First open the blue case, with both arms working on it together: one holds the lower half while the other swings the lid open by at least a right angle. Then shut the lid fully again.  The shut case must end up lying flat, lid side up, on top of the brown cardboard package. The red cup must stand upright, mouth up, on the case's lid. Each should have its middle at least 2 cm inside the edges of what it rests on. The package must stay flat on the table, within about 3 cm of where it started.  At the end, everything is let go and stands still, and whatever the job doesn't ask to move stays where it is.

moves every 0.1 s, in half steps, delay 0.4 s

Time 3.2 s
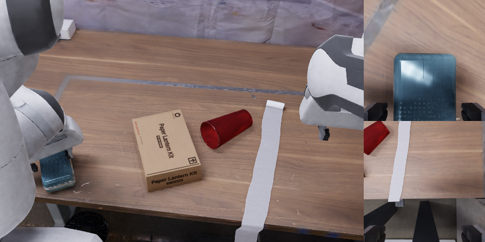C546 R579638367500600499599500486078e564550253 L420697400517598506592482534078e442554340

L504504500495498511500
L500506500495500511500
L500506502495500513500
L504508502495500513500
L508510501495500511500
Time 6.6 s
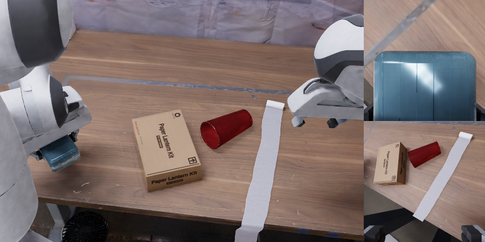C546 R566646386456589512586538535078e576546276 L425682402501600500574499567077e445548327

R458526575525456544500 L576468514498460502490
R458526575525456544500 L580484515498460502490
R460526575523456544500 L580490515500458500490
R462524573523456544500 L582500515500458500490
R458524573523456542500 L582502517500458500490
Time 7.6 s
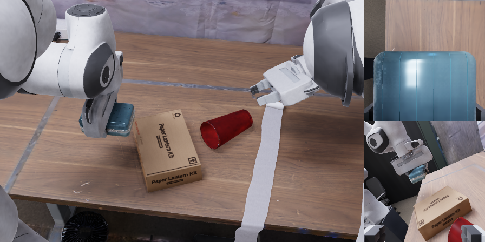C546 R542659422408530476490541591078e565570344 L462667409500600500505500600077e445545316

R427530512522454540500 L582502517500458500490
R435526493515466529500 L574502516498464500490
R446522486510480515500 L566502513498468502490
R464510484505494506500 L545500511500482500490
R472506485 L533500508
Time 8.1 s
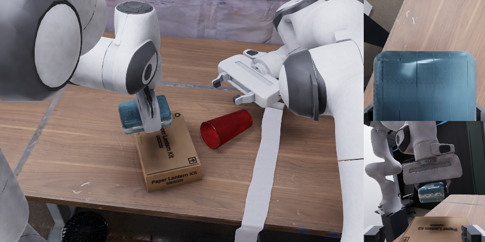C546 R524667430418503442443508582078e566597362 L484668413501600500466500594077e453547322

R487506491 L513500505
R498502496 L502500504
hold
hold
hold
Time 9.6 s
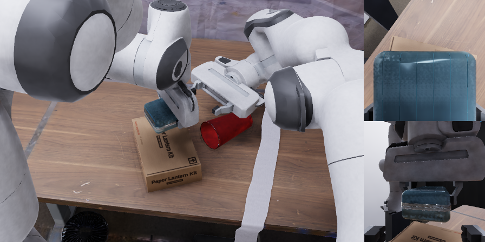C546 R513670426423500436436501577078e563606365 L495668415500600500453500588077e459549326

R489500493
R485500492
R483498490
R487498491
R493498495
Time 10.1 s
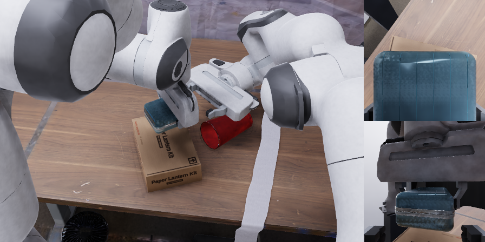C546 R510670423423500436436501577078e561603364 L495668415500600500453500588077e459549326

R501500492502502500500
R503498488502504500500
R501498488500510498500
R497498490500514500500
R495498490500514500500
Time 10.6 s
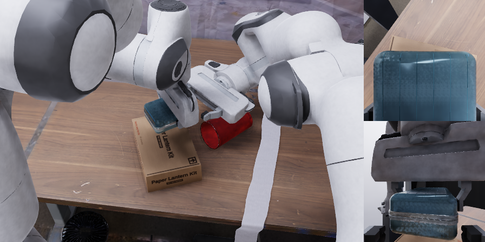C546 R507670422423500436436500577078e559601363 L495668415500600500453500588077e459549326

R495498490500514500500
R493496491500514500500
R493498491498514502500
R489498489500510500500
R485498490500508500500
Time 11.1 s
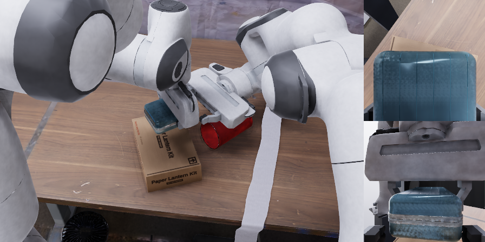C546 R506670420417501445445500583078e559594360 L495669415500600500453500588077e459549326

R487498491
R489498495
R494498499
R494498499500502502460
R496500498500502502460
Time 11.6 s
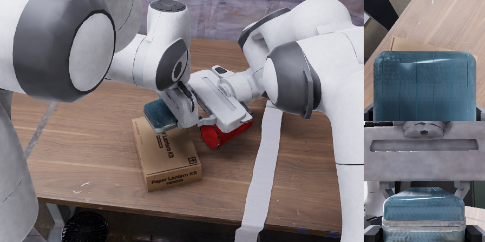C546 R504670419412501452452500588078e559589358 L495669415500600500453500588077e459549326

R498500498498500502460
R498498498498500500460
R498498498498500500460
hold
hold
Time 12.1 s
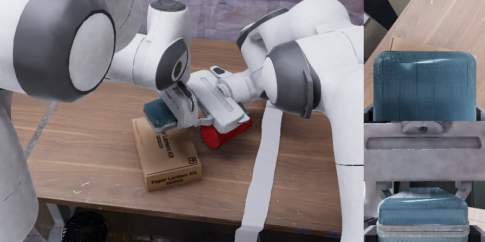C546 R503670419412501453453500588077e558589358 L495669415500600500453500588077e459549326

hold
hold
L502498500500500500514
hold
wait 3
L502496500
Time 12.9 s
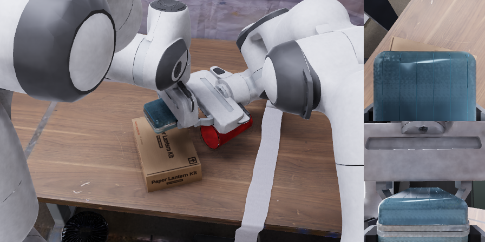C546 R503670419412501453453500588077e558589358 L495669415500600500453500588077e459549326

L500490500
L500480498
L498472498
R504502502 L496484496
R504502504 L496498496
R504504502 L495506494498500502460
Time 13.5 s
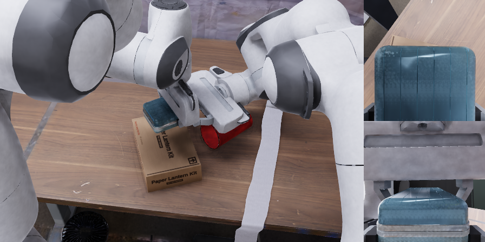C546 R502670418412500453453501588077e558589358 L495667415501600500453500588077e459549326

L495504494498500502460
L496504496498500502460
L494504497498500502460
L494504497498500500460
L494502497492500497490
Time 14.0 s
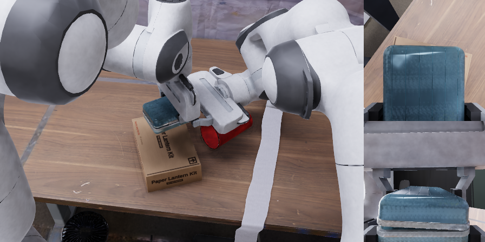C546 R502670418412501453453501588077e558588358 L495664416501600500453500588077e457548324

L494500497483500494490
R502498504 L494494499472502487490
R504498504 L496492500468502483490
R504498504 L494490503462502480490
R504496504 L494490503459502478490
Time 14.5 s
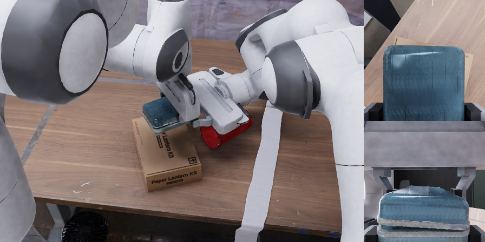C546 R502670418412501453453501588077e558589358 L495664415503600495453505588077e458549326

R505496506 L494490505457502477490
R505496506 L492490505459502478490
R505496506 L492492505459502478490
R505496506 L493492507459502478490
R505496506 L493492507459502478490
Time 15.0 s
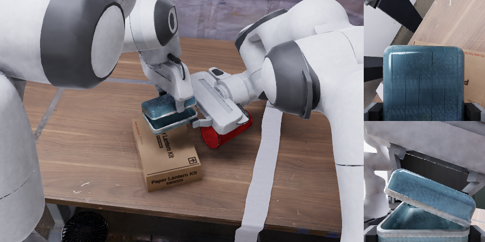C546 R502670418412501453453501588077e558589358 L494661417520591463457542580077e460553335

R505496506 L493492509459502478490
R505496506 L491494509459502478490
R505496506 L491494509459502478490
R505496506 L491496509461502478490
R503496508 L491496511461502478490
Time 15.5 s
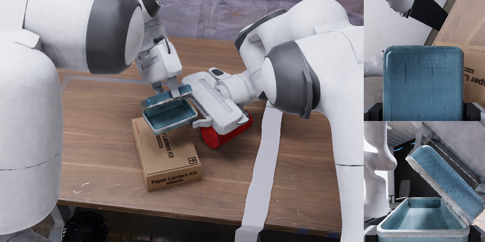C546 R502670418412501452452501588077e558589358 L493658419534570437466571561077e462562349

R503496508 L491498511459502476490
R503496508 L491498511459504476490
R503496508 L491498511459504476490
R503494508 L491498511461502478490
R503494508 L491500513461502478490
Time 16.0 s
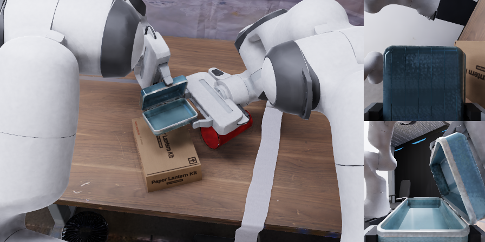C546 R502671418412501452452501588077e558589358 L491657422546532417484595528077e459581367

R503494510 L491502513461502478490
R503496510 L493502511468502481490
R503496508 L495502507474502485490
R503494508 L496498502489502493490
R503494508
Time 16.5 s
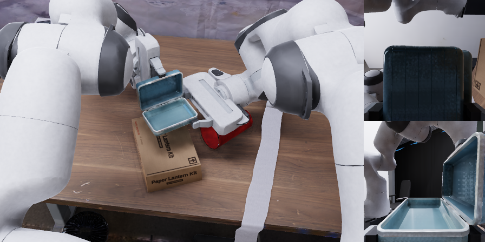C546 R502670417412501452452501588076e558589358 L490657425547491412504600492077e452601378

R503494508
R503496508
R503498506
R503498506
R503498506
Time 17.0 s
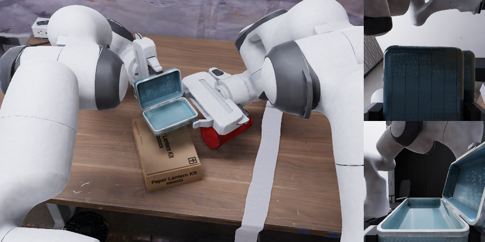C546 R502670418412501452452501588076e558589358 L489657426546479414510598482077e449611381

R503498506
R503498506 L499500494509500505490
R503498506 L501498492517500508490
R503496506 L503496488532500517490
R503496506 L504496483538500520490
R502496504 L504500479541500522490
L504502479538500520490
L504504479538500520490
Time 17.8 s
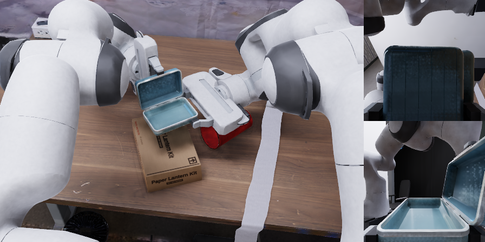C546 R502670418412501453453501588076e558589358 L490657426547492412504600493077e452603379

L504506479540500520490
L504506479540500520490
L504508479540500520490
L504510479540500520490
L502510480540500520490
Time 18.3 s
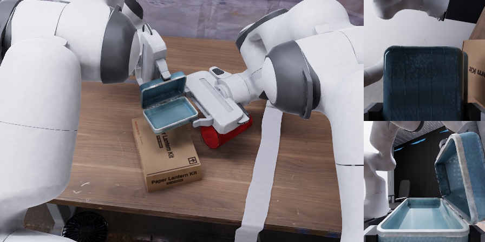C546 R503670418412501453453501588076e558589358 L492657422544534417484594530077e458581368

L502512482540500520490
L502514482540500520490
L500514482541500522490
L500514484539500522490
L498516484539500522490
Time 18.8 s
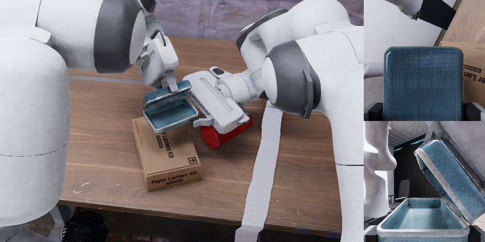C546 R503670418412501453453501588076e558589358 L494658419534569436468573561077e462563351

L498518486539500522490
L496520486541500522490
L496520486541500522490
L497518488536500520490
L495516490532500519490
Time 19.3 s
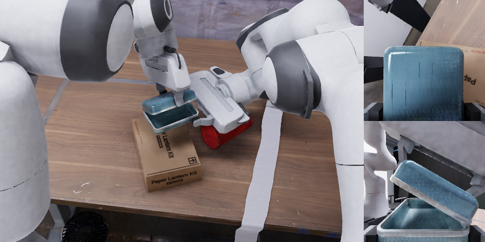C546 R503670418412501453453501588076e558589358 L495661417518592466457539581077e461553335

L495514492524500513490
L493512493519500510490
L493508493509500505514
L493506495
L493504495
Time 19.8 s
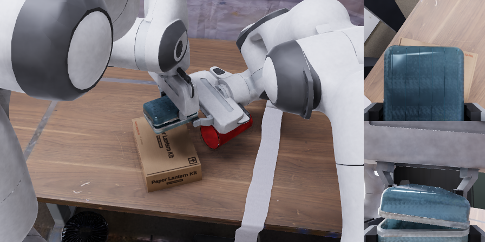C546 R503670418412501453453501588076e558589358 L496664416502600496453504588077e458549326

L495504494
L495504494
L500504500
R492506497 L504508502
R494504497 L502518500
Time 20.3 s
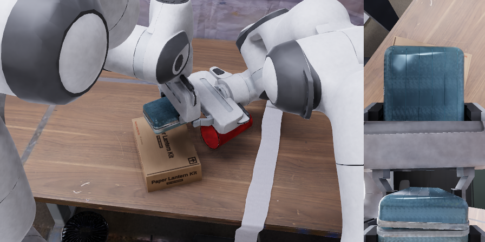C546 R503670419412500453453501588076e558589358 L495665415499600500452500588078e458548324

R500502500 L502526500
L504514500
L504500500
L504492502500500498460
L502496500500500498460
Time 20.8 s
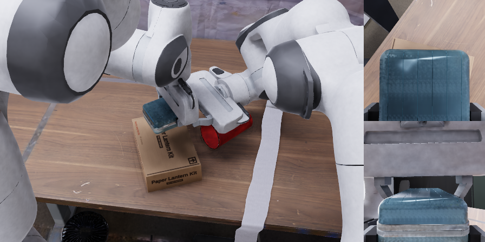C546 R502670418412501453453501588076e558589358 L494667415499600500453500588078e458548325

L502498500500500498460
L502498500500500500460
L502498500500500500460
hold
hold
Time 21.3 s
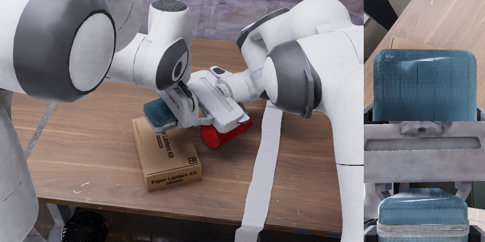C546 R503670419412500453453501588076e559589358 L495668415500600500453500588077e459549326

hold
hold
R500502500502500500514
hold
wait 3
R502498502 L498504500
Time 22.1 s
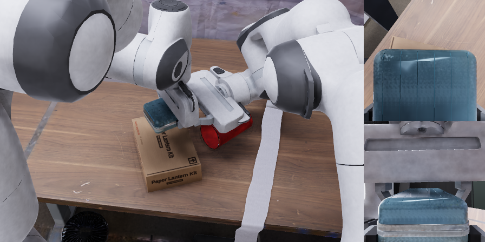C546 R503670419412501453453501588077e559589358 L495668415500600500453500588077e459549326

R507496505 L498504498
R513496509 L498504500
R519496510
R528498515
R532500517
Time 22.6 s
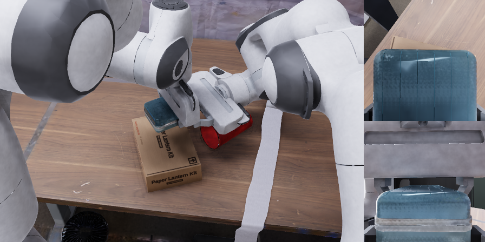C546 R503670418412501453453500588077e559589358 L495668415500600500453500588077e459549326

R539500522
R543498523
R539496522505498491500 L490518501498500498490
R532496517510496483500 L482538502
R528492515519496468500 L476560505496500496490
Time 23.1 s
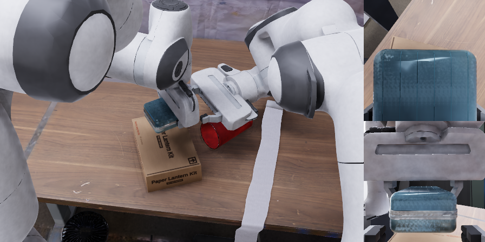C546 R510670422411501454454500589077e561590359 L495668415500600500453500588077e459549327

R532492517524496461500 L480566504494500497490
R538490518526496459500 L488558503494500497490
R538494514524496461500 L494550505496500496490
R538498516524498461500 L502532502
R538494514524498461500 L502524502
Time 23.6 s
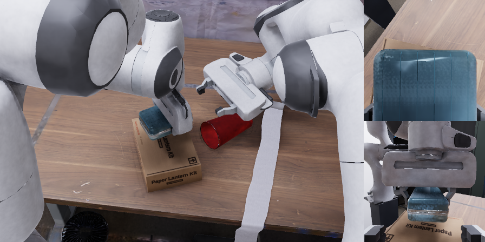C546 R520669428415525453451499587077e562587357 L490679415501600496453504588077e462551331

R538492516524496459500 L502514502
R538498516524496459500 L502514502
R527518511524496459500 L502510502498500500514
R521536506524498461500 L502508502
R512548501524498459500 L502506502
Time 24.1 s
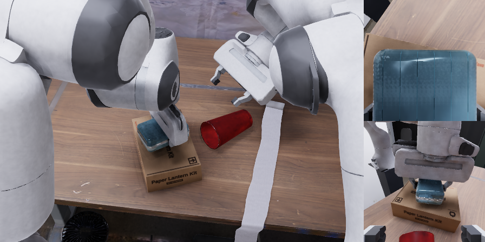C546 R530667433433563461448497585077e557576350 L490687416503600494453506588077e466555338

R510546501524498459500 L500506500
R508542499524496459500 L500508500
R506542499526496461500 L502510500
R506540499524498463500 L502512500
R506538497522498465500 L500512500
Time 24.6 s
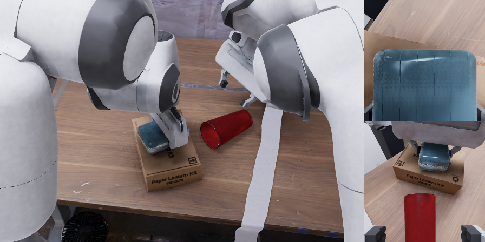C546 R535675436460588475445498583077e550571344 L490689416503600494453507588077e467556339

R506528497512500479500 L500508500504500502500
R504524500503502492500 L502502500508500503500
R506510503 L502500496509500505500
R502502504 L501498494509500505500
R496500500
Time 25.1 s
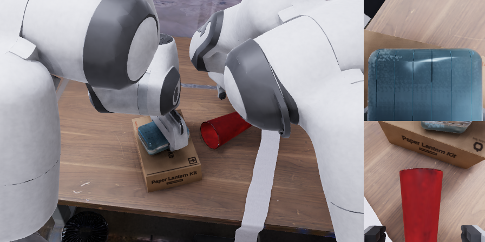C546 R536686436493600495442500581077e541570339 L490691416503600494453506588078e468557340

hold
hold
hold
hold
hold
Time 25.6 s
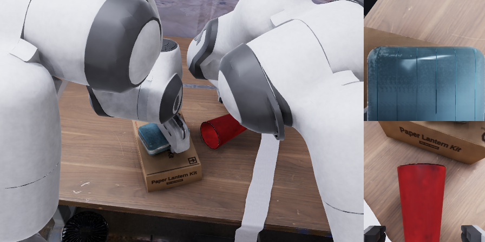C546 R536687436493600495442500582077e539572339 L490691416500600500453500588078e468557339

R500514498 L500492500
R499530494 L500482500
R499544494 L500470500
R498546496 L498464498
R496542498 L498454498
R498540500 L498444498
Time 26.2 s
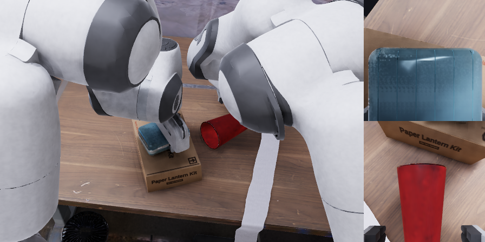C546 R536690436493600494443501582077e539573340 L490690416500600500453500588078e467556337

R498534500 L484416498
R498526500 L465394496
R498510502 L427404494
L405430494
R500500502500500500460 L387470494
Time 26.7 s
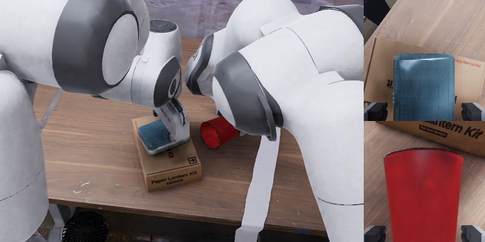C546 R536701435493600494443501582077e538577344 L489676416500600500453500588078e460551329

R500500500500500500460 L385482495
R500500498500500500460 L383486495
R500502498500500500460 L381484495
R500502498500500500460 L403486497
L423490496
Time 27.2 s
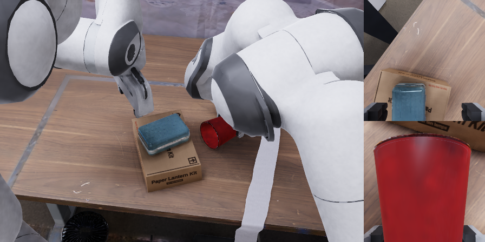C546 R536702435493600495443500582068e538579345 L468659415500600500452500588078e446545317

L466496498
L492500501
L508500501
hold
hold
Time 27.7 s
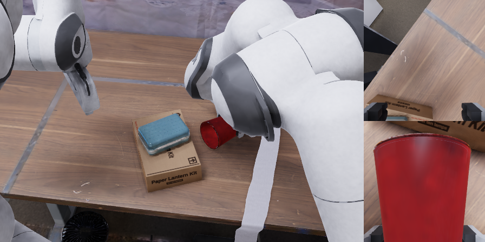C546 R536702435493600495443500582068e538579345 L441656414500600500452500588078e439545312

hold
R500478500
R500454500498500502490
R498416498487502524490
R500394498477506543490
R500384502470506556490
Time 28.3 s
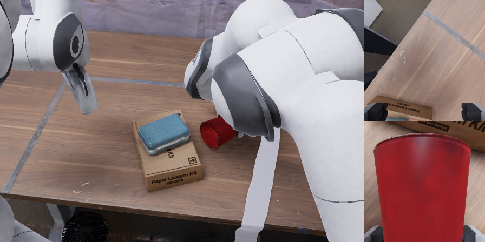C546 R536702435493600495443500582068e540577344 L442656414500600500453500588078e439545311

R494388501470506556490
R465396492468506556490
R456396487470506556490
R439412477470506556490
R424428468470508554490
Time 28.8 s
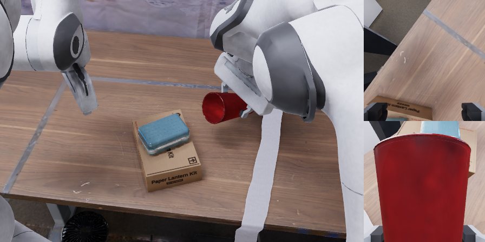C546 R534676433457587477447497585068e552569342 L442656414500600500453500588078e439545312

R403460460470508554490
R399478459470506554490
R401494459470506556490
R403498460470508556490
R416508465478506539490
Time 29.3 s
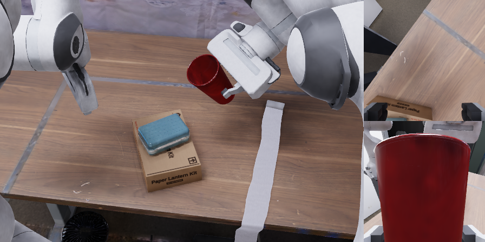C546 R516655426420546462455496589068e561570345 L442656414500600500453500588078e439545312

R426516468487504524490
R456518485495502511490
R479524494
R500518502
R500502504
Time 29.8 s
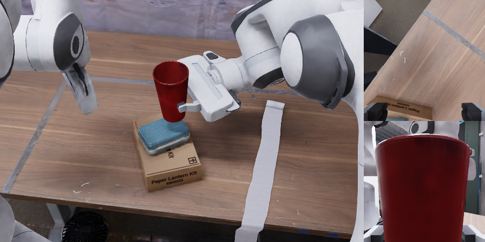C546 R492657415408501461461500592068e560576350 L442656414500600500453500588078e439545312

R500492504
R500494502
hold
hold
R506512503502498496490
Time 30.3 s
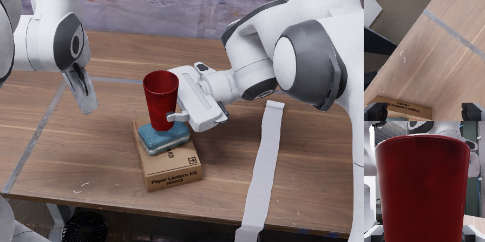C546 R489660414408499461461500592068e559578352 L442656414500600500453500588078e439545312

R513524505501498492490
R510528503501500494490
R502520500
R498514500
R498512502
R500510502
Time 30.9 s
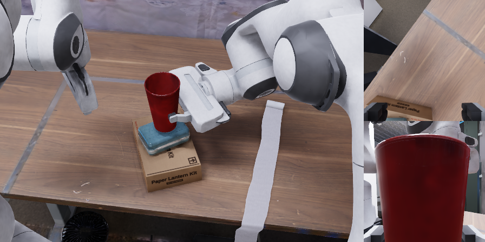C546 R490663415408503461461501592068e559579352 L442656414500600500453500588078e439545312

R500508500
R500510500
R500512500
R500512500500500500514
R500512500500500500511
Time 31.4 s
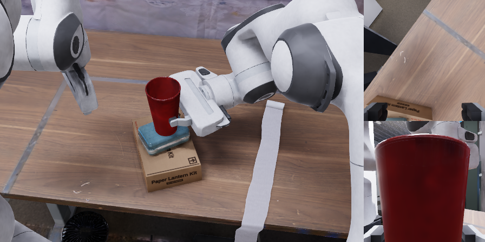C546 R491666415408503461461501592068e559580353 L442656414500600500453500588078e439545312

R500512500500500498510
R498508500502500500505
hold
hold
hold
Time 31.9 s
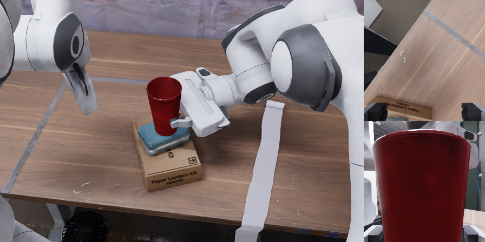C546 R491668414408502461461501592078e559581353 L442656414500600500453500588078e439545312

R519500506
R536500514
R559496526
R570496531
R568484531
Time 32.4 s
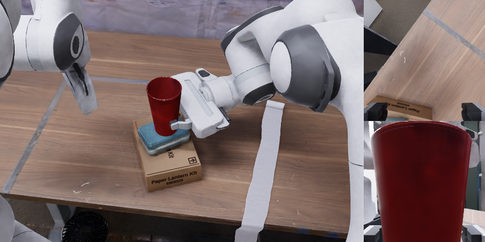C546 R491668415408503461461500592078e559581354 L442656414500600500453500588078e439545312

R563474527
R547466521
R536468516
R515484506
R504496502
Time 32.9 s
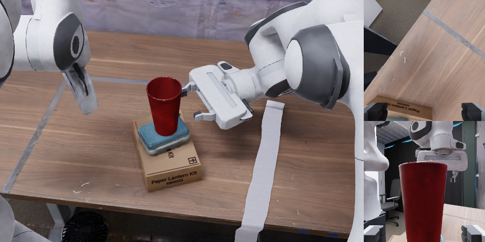C546 R506666421408503462462500592078e565583355 L442656414500600500453500588078e439545312

R498502498
hold
hold
hold
hold
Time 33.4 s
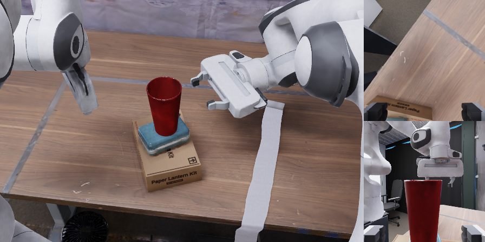C546 R512661424408503461461501592078e568582355 L442656414500600500453500588078e439545312

hold
hold
hold
hold
hold
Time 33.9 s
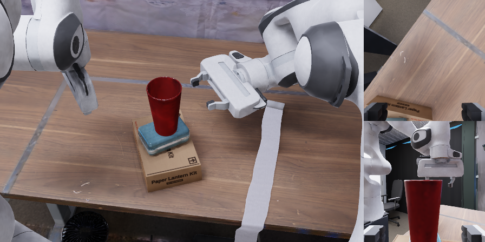C546 R512661424408503461461500592078e568582355 L442656414500600500453500588078e439545312

hold
hold
hold
hold
